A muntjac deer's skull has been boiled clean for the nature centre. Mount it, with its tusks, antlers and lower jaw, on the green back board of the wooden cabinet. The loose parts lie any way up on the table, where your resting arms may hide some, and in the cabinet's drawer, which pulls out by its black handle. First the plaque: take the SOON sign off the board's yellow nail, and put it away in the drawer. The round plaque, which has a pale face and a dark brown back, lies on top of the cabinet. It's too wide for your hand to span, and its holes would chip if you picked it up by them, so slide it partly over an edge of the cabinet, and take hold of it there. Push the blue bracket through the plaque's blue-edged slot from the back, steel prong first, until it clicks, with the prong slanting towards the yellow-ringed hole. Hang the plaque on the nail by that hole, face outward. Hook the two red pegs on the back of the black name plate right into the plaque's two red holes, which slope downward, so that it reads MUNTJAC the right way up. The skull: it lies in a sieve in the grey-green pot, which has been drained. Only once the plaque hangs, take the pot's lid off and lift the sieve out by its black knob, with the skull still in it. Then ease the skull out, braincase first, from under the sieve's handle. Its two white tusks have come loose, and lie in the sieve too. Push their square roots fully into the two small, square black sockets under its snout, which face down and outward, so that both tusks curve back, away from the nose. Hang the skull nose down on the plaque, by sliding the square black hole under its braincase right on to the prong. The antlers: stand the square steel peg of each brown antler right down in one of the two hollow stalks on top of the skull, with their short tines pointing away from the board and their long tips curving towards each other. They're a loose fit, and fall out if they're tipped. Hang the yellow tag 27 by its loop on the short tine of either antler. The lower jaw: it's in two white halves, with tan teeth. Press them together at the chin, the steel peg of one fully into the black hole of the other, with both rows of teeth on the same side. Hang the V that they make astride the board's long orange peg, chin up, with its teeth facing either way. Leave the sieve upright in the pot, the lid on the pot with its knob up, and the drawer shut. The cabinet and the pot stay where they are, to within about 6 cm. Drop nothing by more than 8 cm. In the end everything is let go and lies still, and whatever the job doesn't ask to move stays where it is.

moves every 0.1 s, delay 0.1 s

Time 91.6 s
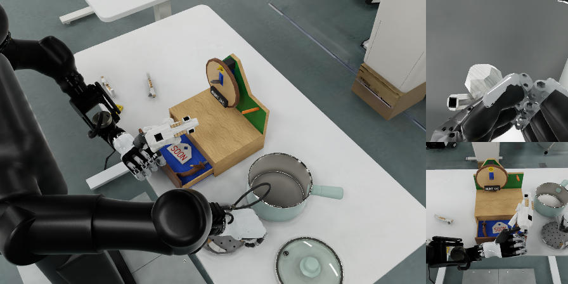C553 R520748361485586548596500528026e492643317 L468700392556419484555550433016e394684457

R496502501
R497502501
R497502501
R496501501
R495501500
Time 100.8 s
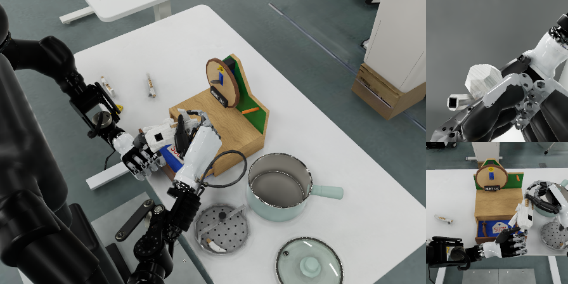C553 R486678402453451574588475539011e468683285 L468700392556419484555551433016e394684457

R501505500
R501506500e493507500
R501506500e492508500
R501507500
R500507500
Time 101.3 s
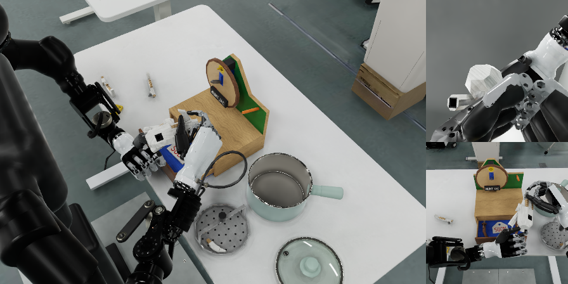C553 R487678402453451574588474539011e466685286 L468700392556419484555551433016e394684457

R500506500
R500500500500500500495
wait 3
R500501500500500500516
R500501500500500500516
R500501500500500500508
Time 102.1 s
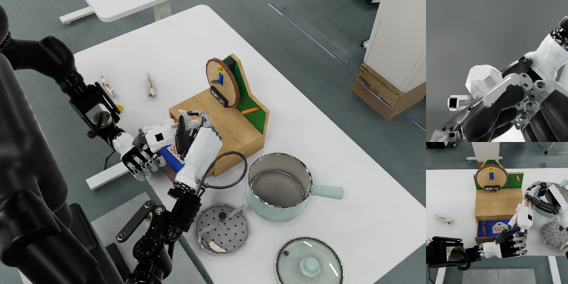C553 R487679402454451574589474539012e466685286 L468700392556418484555550433016e394684457

L500502499
L500502499
hold
R501502486
R502504473499500500500
R505514464491500497506
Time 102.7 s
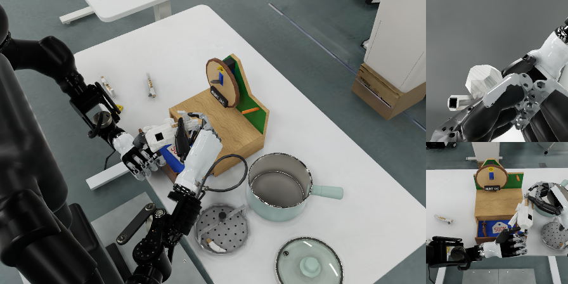C553 R487679398453450573588474539015e465683283 L468700392556418484555550433016e394684457

R506521460485499494506 Le488509500
R509530453477498491500 L498498505509499493490e485506505
R510538448470497488500 L496495513517497486490
R512540447468496486500 L497493517522496482490
R513538450469496487500e497448486 L496492515524497480490
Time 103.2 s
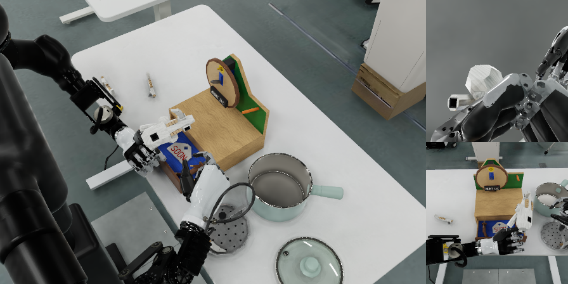C553 R490692377445486582583478551018e464662268 L466699394544415470563553443016e390684459

R515539455472495487500e498464493 L496491516523497480490
R514543459473495488500 L496490516523498480490e489489514
R519541467477493487500 L496490516523498480490e488488514
R521539472480491487500 L496490516523496480490
R523540481483491488500 L495490515523497480490
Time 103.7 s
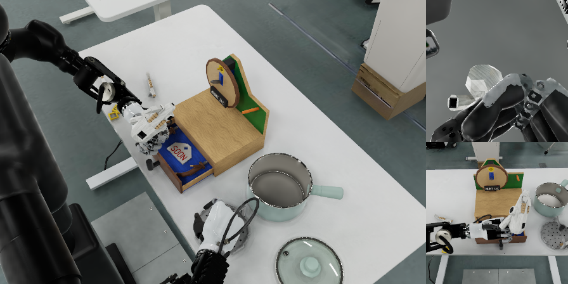C553 R497715356438538569571489570018e465649266 L464696400515426435583545468016e386677466

R524541487485489489500 L495489516523498479490
R526543491486488489500 L495490515524497479490
R527544493486487488500 L495489515523497480490
R520529499491491492500 L495488515523498480490
R513514504496495495500 L495489515524498479490
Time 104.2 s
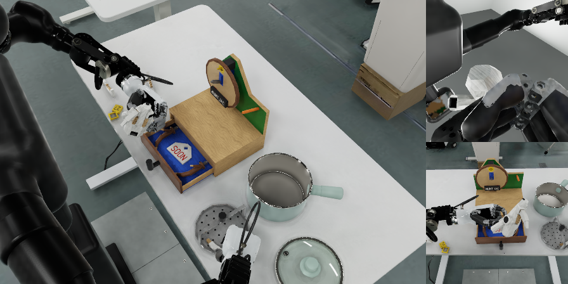C553 R508739346438568539553500585018e470660272 L461692408496459409597520487016e380668473

R506505503499498497500 L495489514523498479490
R502500503 L494489514523498480490e479486508
L494489514523498480490e477487507
Re504495502 L494490515523497480490
Re504495502 L494490514524497479490
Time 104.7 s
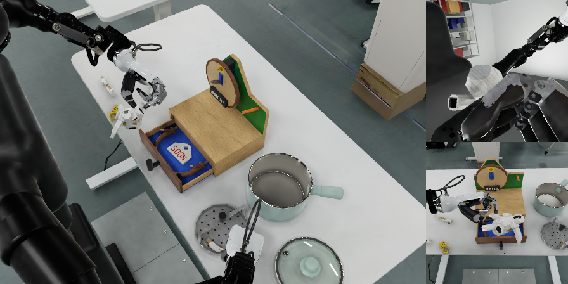C553 R509742347438570535550501586018e472663275 L458688415492505400599487492016e371659478

R505496500 L494489513524498479490
R503497500 L494490513523498480490
R502499499 L494490514523498480490
R502499499 L494490514524498480490
R502499499 L494490513524497480490
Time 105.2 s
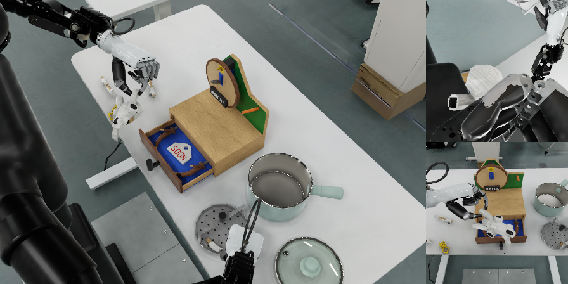C553 R509742347439570536550500586018e472662275 L455684421504544410590459484016e361651479

R502499500 L493490513523497480490
L493490513523498480490
L496495508513499489490
L498498502503499497490
hold
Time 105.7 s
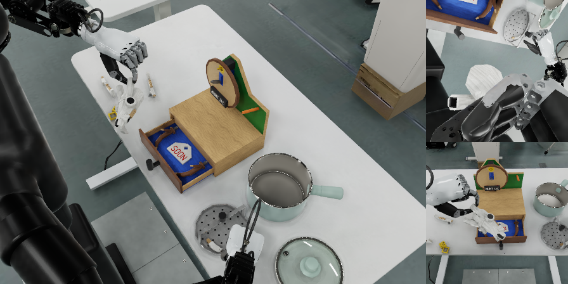C553 R510742347439571536550500586018e473662275 L453679427526570433574441467016e351644478

hold
hold
hold
R493507503500500500506
R487514507499500500506
R485514507
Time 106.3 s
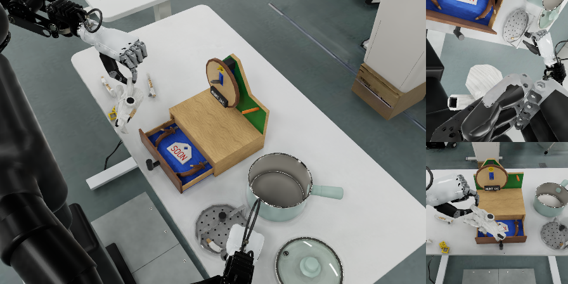C553 R509743348440571536551500586020e472662275 L453679427527570434574441467016e351644478

R488510506
R494506503
R496503502
R498501502
R499502502
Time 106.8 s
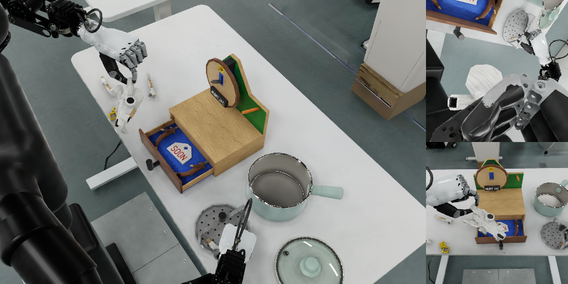C553 R506746350439571535551501586021e472664276 L453679427527570434574441467016e351644478

R500504503
R500505503
R499504504
R499504503
R499504503
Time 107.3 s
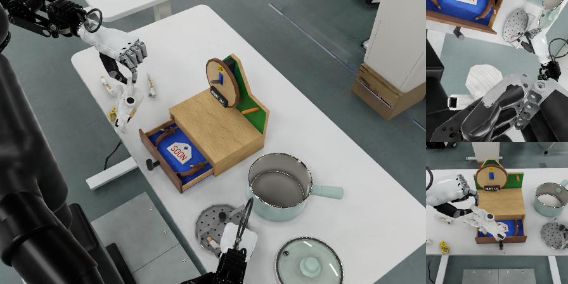C553 R507747351439571536551500586021e472665277 L453679427527570434574441467016e351644478

R499504503
R498504502500500501492
R497504500500500501492
R497504499e503498502
R497504499e503498502
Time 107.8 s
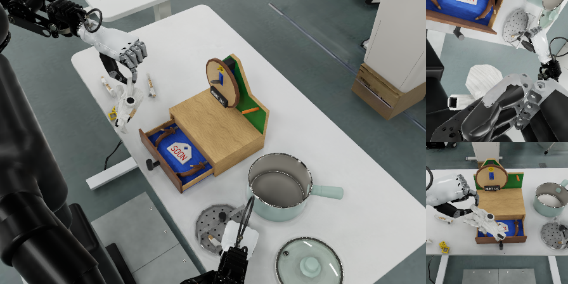C553 R507747353440571537551499586019e473666277 L453679427527570434574441467016e351644478

R498504498
R497504498
R497504497
R498504497
R498504497
R497504497
R497504497
R498504498
R497504498
R497504497
R498507497
R497510497
R497509497
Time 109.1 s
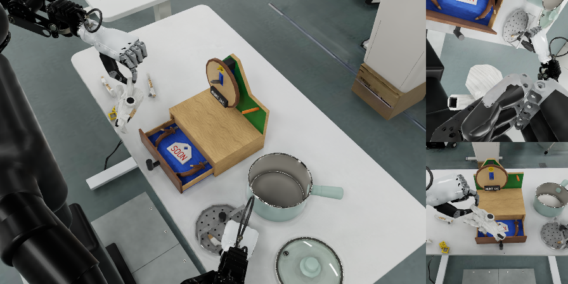C553 R507747353439570537551498586019e474665278 L453679427527570434574441467016e351644478

R497509497
R496509496497500501484
R496509496497500501484
R496508495497500501500
R496506495
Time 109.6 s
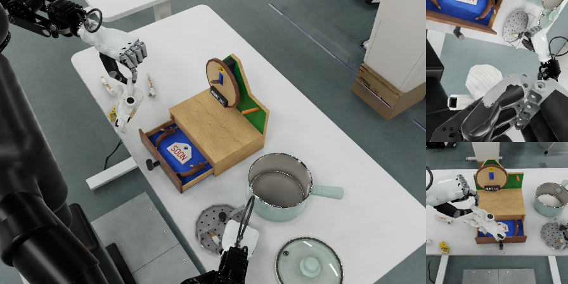C553 R508748353440570537551498586000e474666278 L453679427527570434574441467016e351644478

R496506495
R496506495
R496506496
R496506496
R496506495
R496506495
R496506495
R496506496
R496506496
R496503495
R496499495
R497497494498503501532
R500494493498506501532
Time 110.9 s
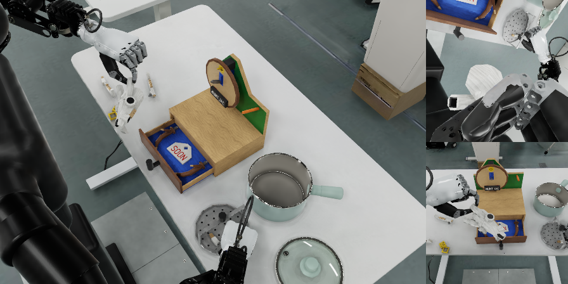C553 R507747352439571536551500586005e473665278 L453679427527570434574441467016e351644478

R500496493498506501519
R500500493499506501505
R499502496499503501500
R499501498
hold
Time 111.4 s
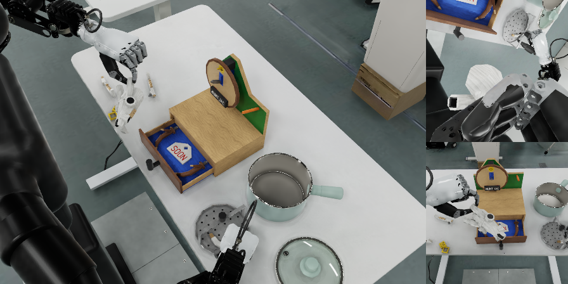C553 R507746350441571540558502581026e472662275 L453679427527570434574441467016e351644478

hold
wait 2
R499503501501501499500
R498505503
R496506504501502500500
R496505506
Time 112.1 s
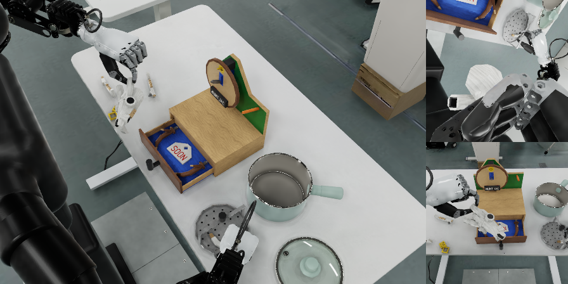C553 R507747350443571541560501580026e472663275 L453679427527570434574441467016e351644478

R496504504501501500500
R497503503
R497503502501500500495
R498502502501500500495
R498502500
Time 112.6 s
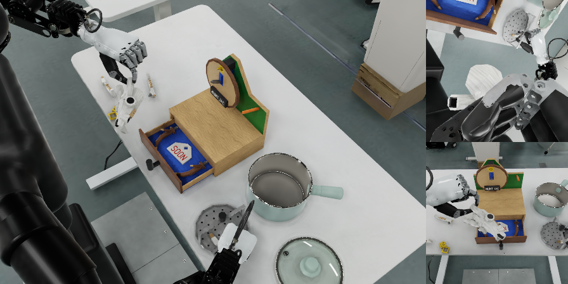C553 R507748352444571543561500579026e472664275 L453679427527570434574441467016e351644478

hold
hold
R499501501500500501493
R499501501500500501493
hold
hold
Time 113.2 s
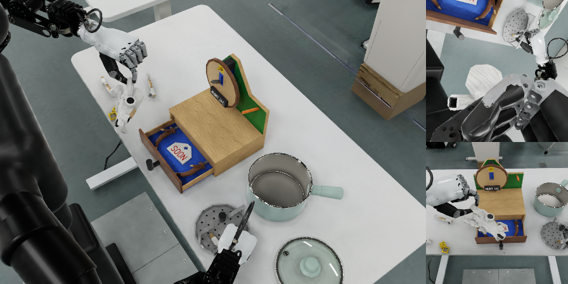C553 R507748352444571543561500579020e472664275 L453679427527570434574441467016e351644478

hold
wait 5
R500501500
R500502500
hold
hold
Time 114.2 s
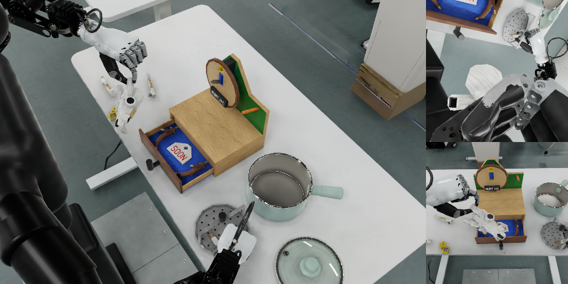C553 R506749352444571543561500579020e472665275 L453679427527570434574441467016e351644478

R500501500500500499483
R500501500500500499483
R500500499500500500495
R499500499500500500495
R500500499500500500495
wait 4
R503493498
R505486496
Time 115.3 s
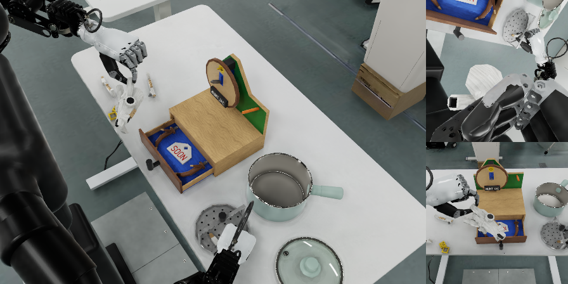C553 R506749352444571543561500579010e472664275 L453679427527570434574441467016e351644478

R512478491
R518474486
R515471490499498500495
R508470496498496501495
R494462510498491503495
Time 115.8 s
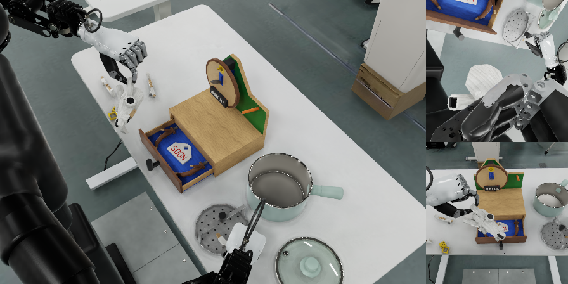C553 R511739348442570542560501580010e472658273 L453679427527570434574441467016e351644478

R484455519498487504495
R479452526498484504495
R476453528498484505495
R475454533499484504495
R473457536499484503495
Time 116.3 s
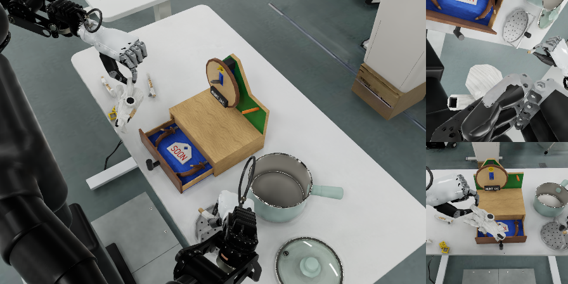C553 R500716358427564521537512592010e476651277 L453679427527570434574441467016e351644478

R472461538500485503495
R472463540501486503495
R471468542502486502495e519495531
R471471543503487501495e518493534
R471470549504487499495
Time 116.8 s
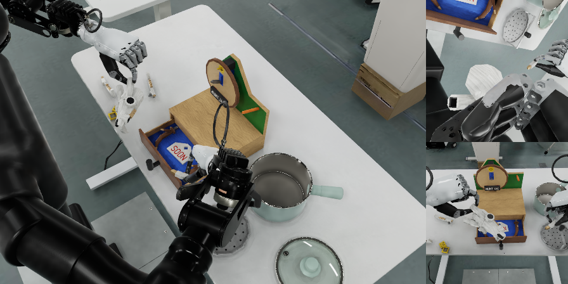C553 R485700376419559502513515598010e485650290 L453679427527570434574441467016e351644478

R465473554504486500495
R464478549503488501495
R466481541503490500495e509490539
R469488527502494500495e504487524
R473489518502497498495
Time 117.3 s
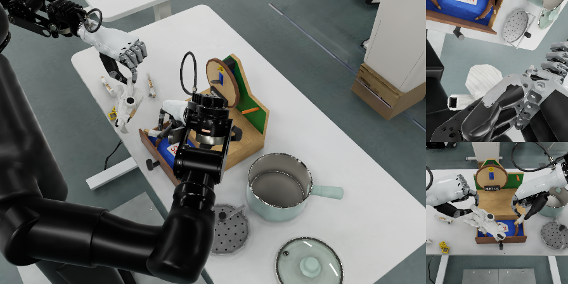C553 R469689398419558490495510599010e491649309 L453679427527570434574441467016e351644478

R484496508
R494499502
hold
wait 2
R499500501
R498499501
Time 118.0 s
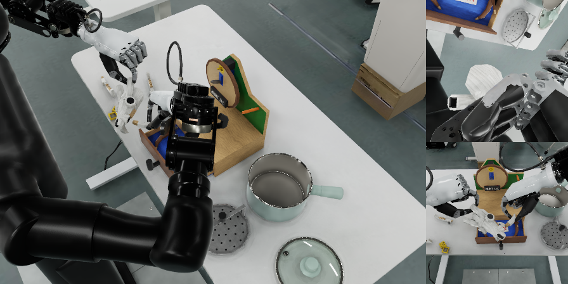C553 R463687401420559489493509599010e491647312 L453679427527570434574441467016e351644478

R497499501500500501495
R497499501e500490499
R497500501e500488499
R501496502
R500498501501501500495
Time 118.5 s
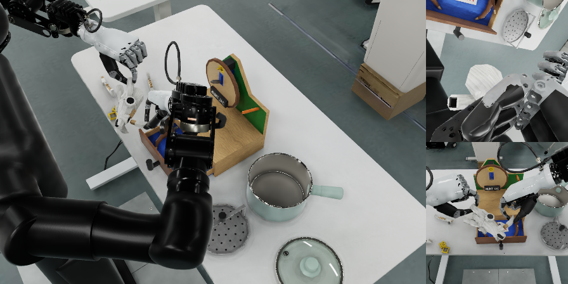C553 R462687401419558488493510599010e491645312 L453679427527570434574441467016e351644478

R499499501
R499500501
R498500501e500490499
R497499500e499489499
R500495501
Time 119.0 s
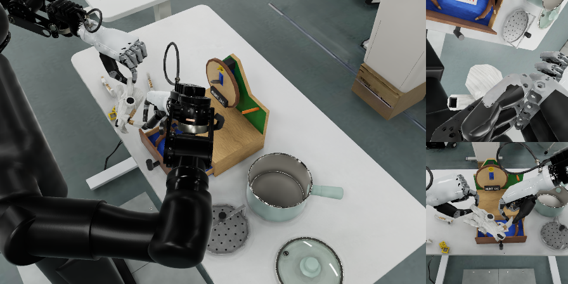C553 R461688402419557489493510599010e491643312 L453679427527570434574441467016e351644478

R499498501
R498499501
R498499501
R498499501
R498499501e499493500
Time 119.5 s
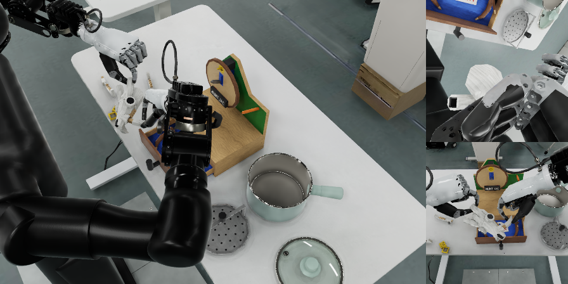C553 R460687402419558489494509599010e491642312 L453679427527570434574441467016e351644478

R497499501e499492501
R498498501
R498499501
R498499501
R498499501
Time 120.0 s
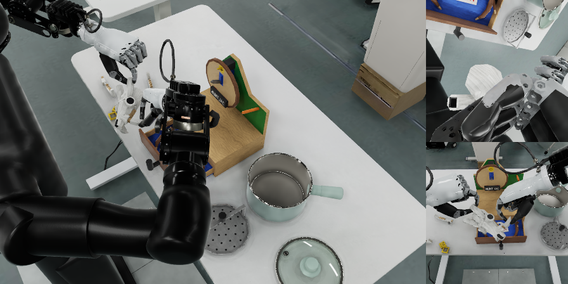C553 R459687402419558489494509599010e491640313 L453679427527570434574441467016e351644478

R497499501
R498499501
R497499501
R497499501
R496499501
